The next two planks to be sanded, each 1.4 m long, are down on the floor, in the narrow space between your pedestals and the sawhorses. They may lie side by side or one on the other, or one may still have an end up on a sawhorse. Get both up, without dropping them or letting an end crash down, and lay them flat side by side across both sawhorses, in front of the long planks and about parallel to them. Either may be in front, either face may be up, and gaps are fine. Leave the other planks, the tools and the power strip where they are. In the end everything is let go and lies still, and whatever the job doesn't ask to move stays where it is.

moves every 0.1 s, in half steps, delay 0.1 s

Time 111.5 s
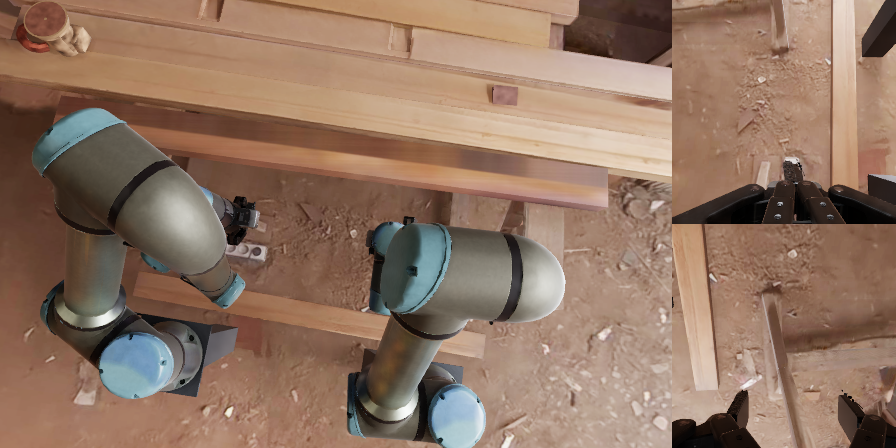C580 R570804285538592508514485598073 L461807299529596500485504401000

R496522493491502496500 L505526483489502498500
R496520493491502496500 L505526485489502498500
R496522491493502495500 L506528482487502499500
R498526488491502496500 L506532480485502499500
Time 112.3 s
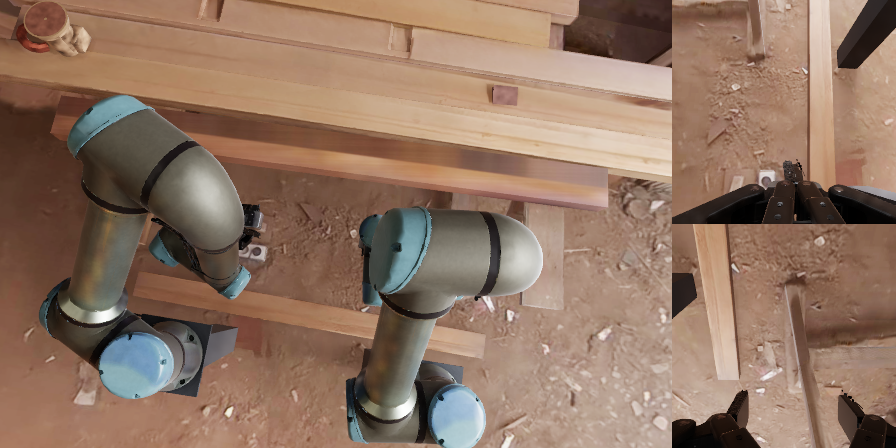C580 R569813282543590496516497599073 L464817295532594487483492402000

R498520492493502495500 L503524485489500498500
R496518493494502499500 L505524487494502501500
R496520493494502501500 L505528485
R496526489493502504500 L506532482
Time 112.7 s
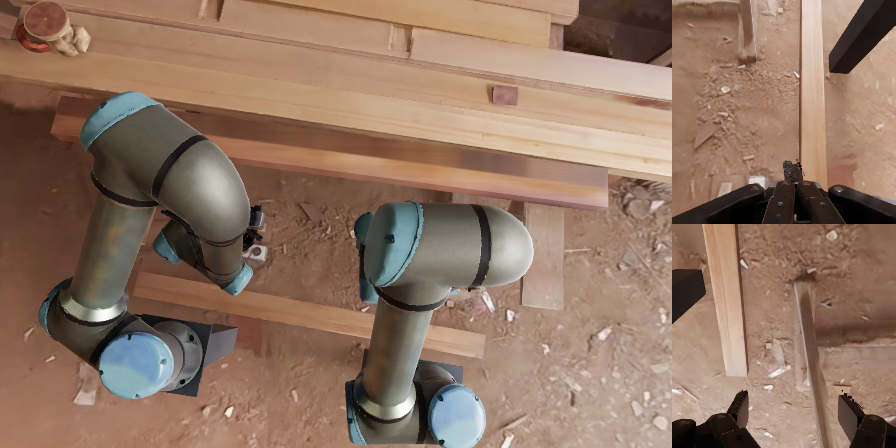C580 R568816280544590492517501599073 L465821293533593483483488402000

R496526491493502504500 L507532484
R496524489493502504500 L507532484
R496526491493502504500 L507534484498500502500
R496526491492502502500 L505532485
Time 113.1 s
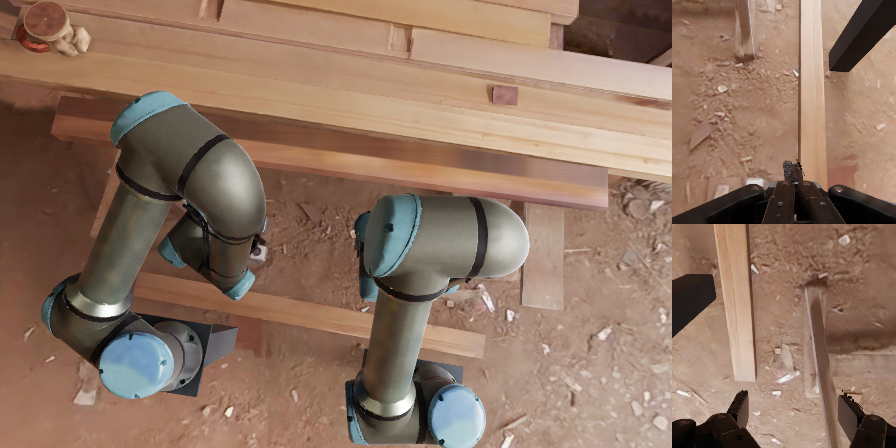C580 R567821278541590487518506598073 L467826291533593483483488402000

R496524491494502501500 L505530485499502504500
R496522491495502503500 L505530485
R496524491495502505500 L505532485501502504500
R496524491495502505500 L505534487
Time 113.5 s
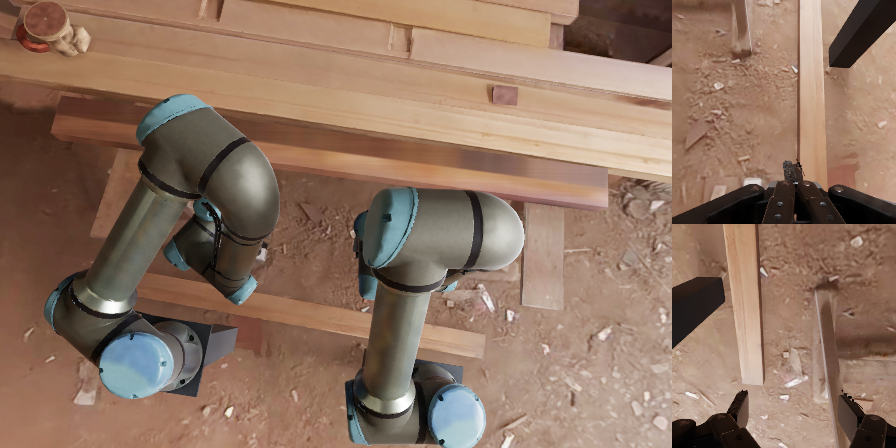C580 R566826276539590483519510598073 L468832289531594483483488402000

R494526489495500503500 L505534485501500504500
R494524491495500503500 L505532487
R494526491493500506500 L505532485501500504500
R496524491493502506500 L505532487501500504500
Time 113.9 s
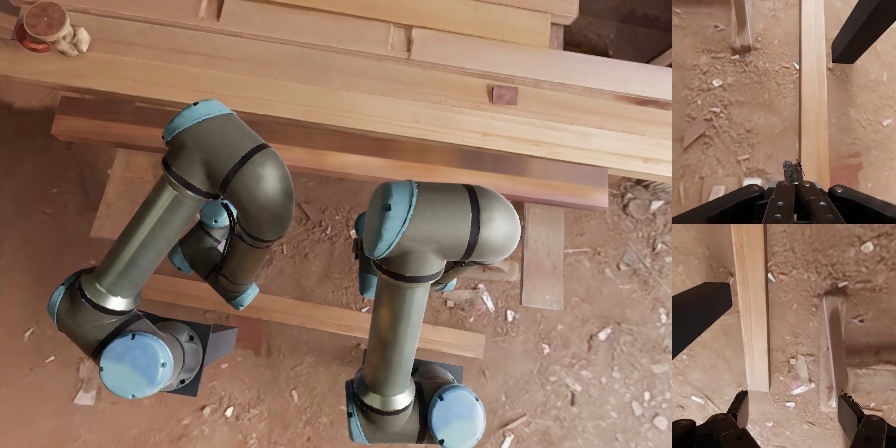C580 R565830274537591480519514597073 L470837288530594484483489402000

R496524491495502505500 L505532485
R496522491495502503500 L505532487501500504500
R496522491495502503500 L505532487
R496524491495502503500 L505532487503500504500
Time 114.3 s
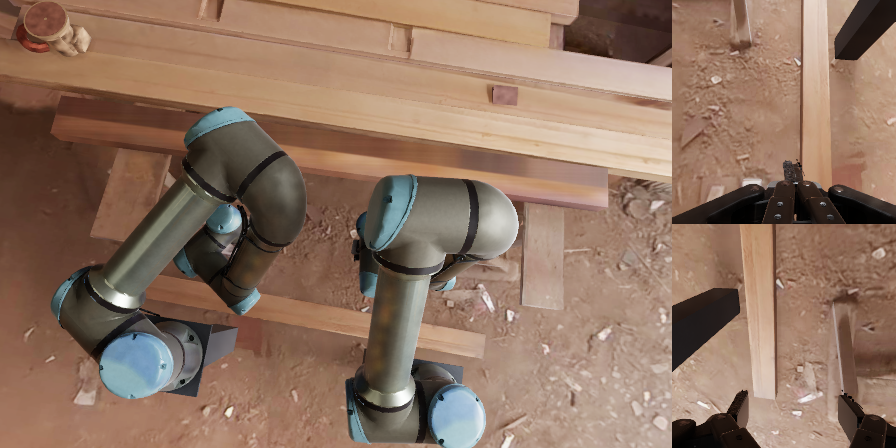C580 R564834273535591476519518596073 L471842286528595486483490402000

R496524491495502505500 L503532487
R494524491495502505500 L503534485501502504500
R494524491495500503500 L503534487501502504500
R494524491495500503500 L505534487
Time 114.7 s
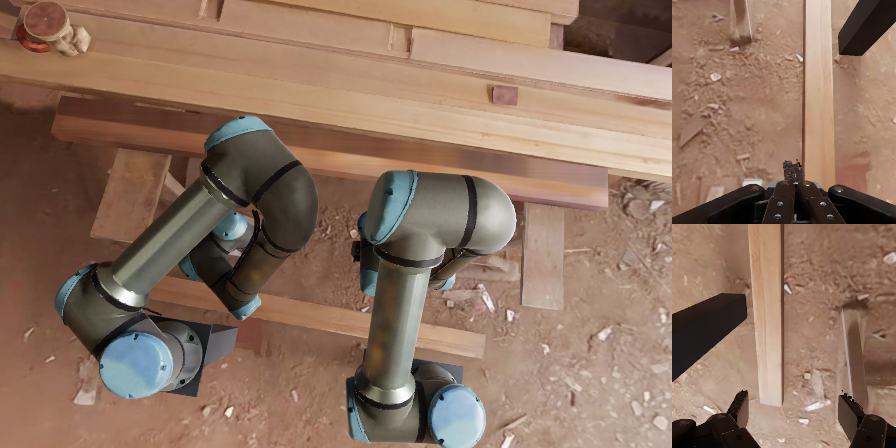C580 R563839271532591472519522595073 L473848284527596487483492402000

R496524491495500503500 L503530487501500504500
R496522491495502505500 L503532487
R496524491495502503500 L503532487501500504500
R494522491495502503500 L505534487
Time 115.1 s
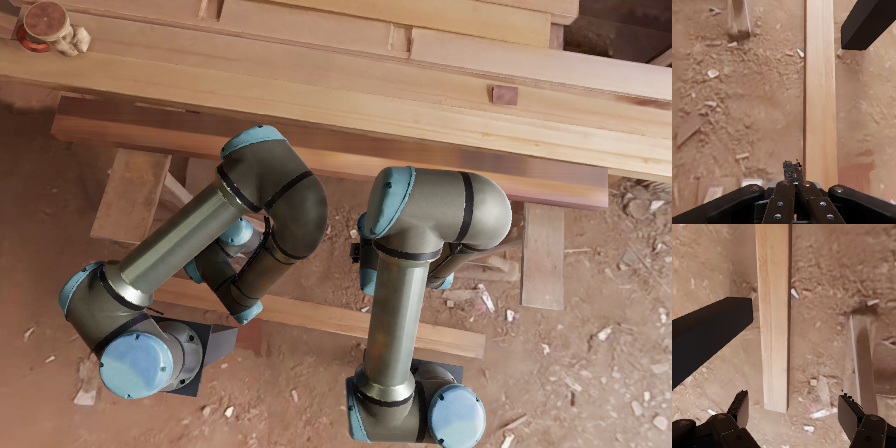C580 R562843269529591469519526595073 L474854283525596489483493402000

R494524491495502503500 L503532487503500504500
R494522489495502505500 L503534487
R494524491495502505500 L503534487501500504500
R496524491495500503500 L503534487501500504500
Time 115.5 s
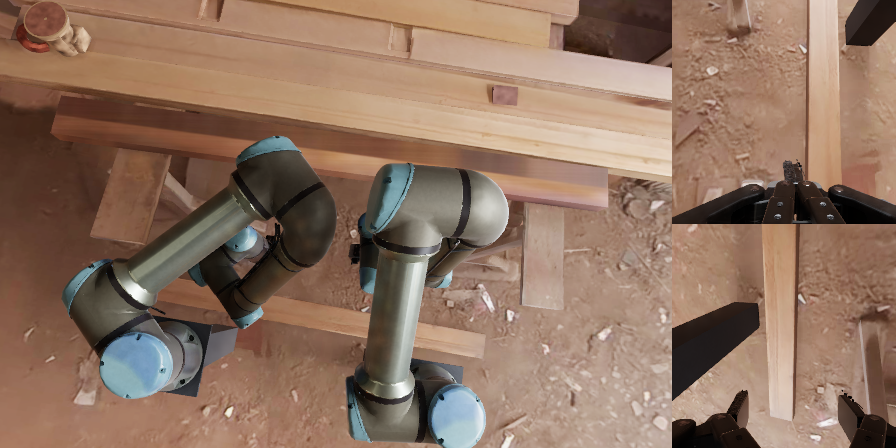C580 R561847267526590466520530593073 L475859281524597490483494402000

R496522493495500503500 L504530489
R496522491 L503532487
R494522491496502503500 L504532489501500504500
R494522491495502503500 L501534487
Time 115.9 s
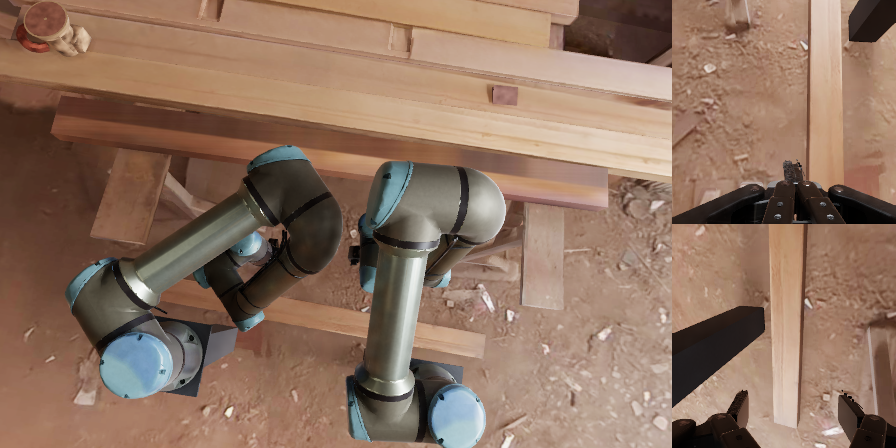C580 R560851266525590463519533593073 L477864280523597491484495401000

R494522493495502505500 L502532489501502504500
R494522493495500505500 L503534487501502504500
R494522491496500503500 L503534487
R494522491495502503500 L503534487
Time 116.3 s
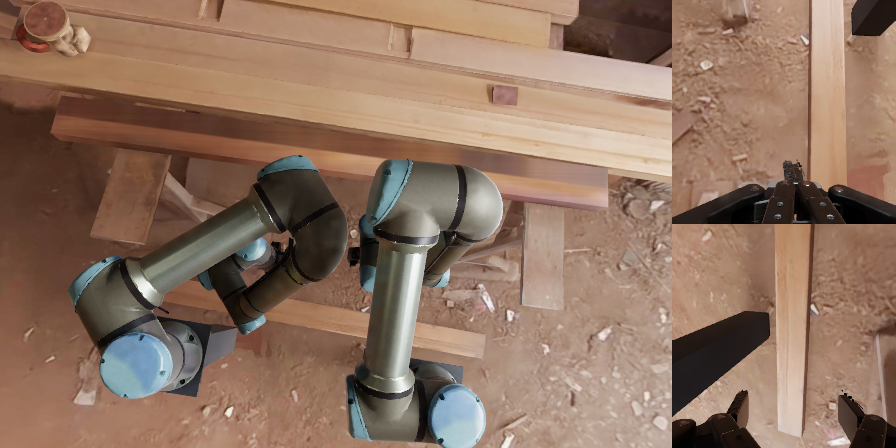C580 R559855264522589460519536591073 L478870279521597493483496402000

R496520491 L502530489500500502500
R496520493495502503500 L502530489503500504500
R496520493495500503500 L501532487
R494520493495500505500 L503534487
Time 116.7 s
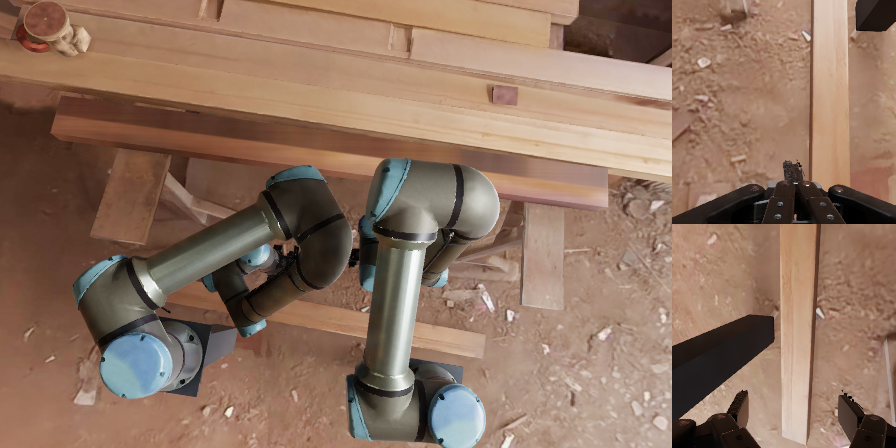C580 R558859263521588457519539590073 L479875278520598494483498401000

R494520493495502505500 L503534487501500504500
R494520493 L504534489
R495520495495502503500 L501534487
R496520493 L501534487501500504500
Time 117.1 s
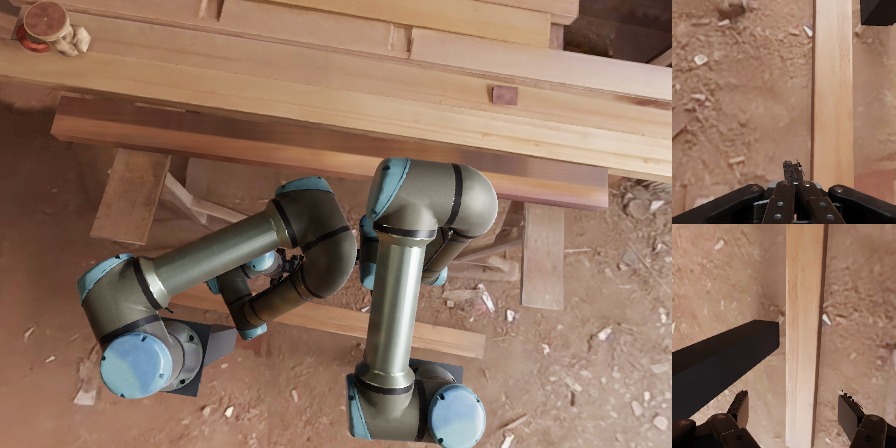C580 R557863261518587454518543589073 L481881276519598495483499401000

R495520495495500503500 L499532488
R496520493495500503500 L502532489501502504500
R494520493495502505500 L499532488501502504500
R494522491495502505500 L501534487
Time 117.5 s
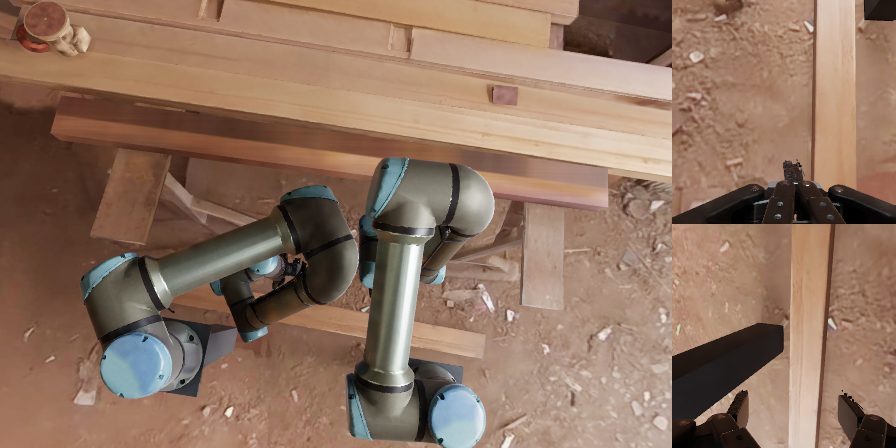C580 R556866260516586451518546587073 L482887275518598496483500401000

R494522493495502503500 L501534487501500504500
R495522495495500503500 L502534489501500504500
R494522493495502503500 L501534487503500505500
R492522491495502505500 L499534488
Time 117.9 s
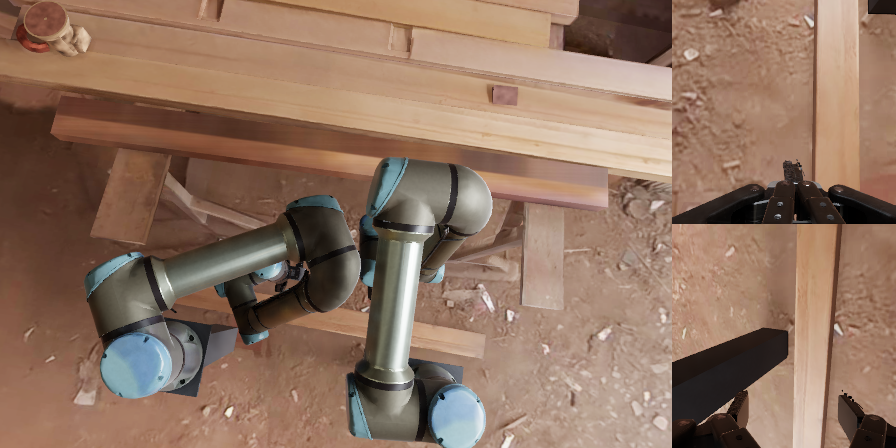C580 R554870259513585448517549585073 L484892273516599498483501401000

R494522493495502503500 L499532488
R494522493495500503500 L499530488501500504500
R492526493495500503500 L501530485
R490528492493502506500 L503532485503500505500
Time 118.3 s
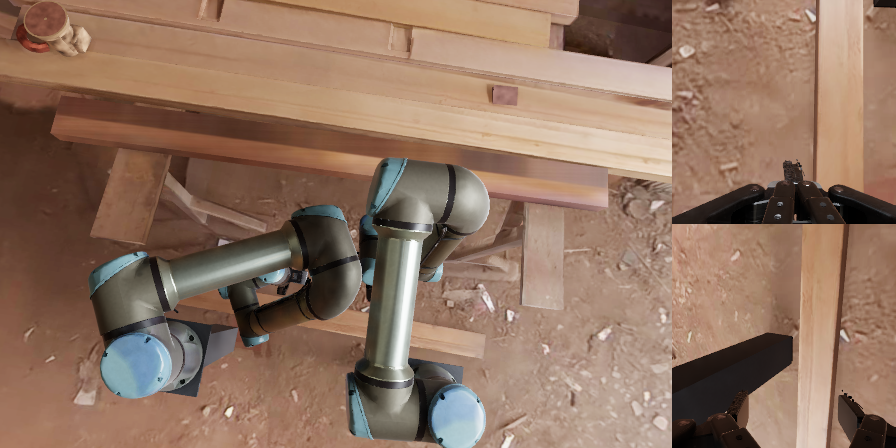C580 R553874257511583445516553583073 L485897271515599500483502401000

R491528494493502506500 L501534485
R492528493493502506500 L501532485503500505500
R492528493493500506500 L499532486
R492528491493502506500 L501532485501502506500
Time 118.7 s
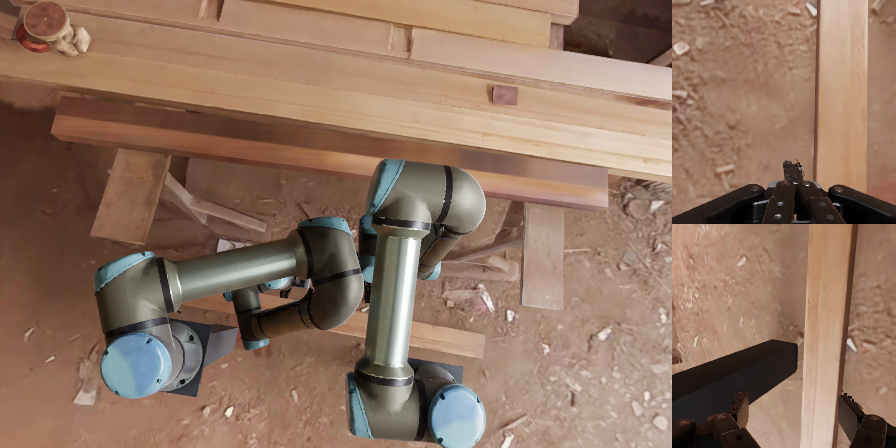C580 R551880256507581442515557581073 L487903269513599502483504402000

R492526491495502505500 L499532486
R492526493495502503500 L501530484503500505500
R492526493 L500528482505500503500
R491528496496502503500 L502530481507500503500
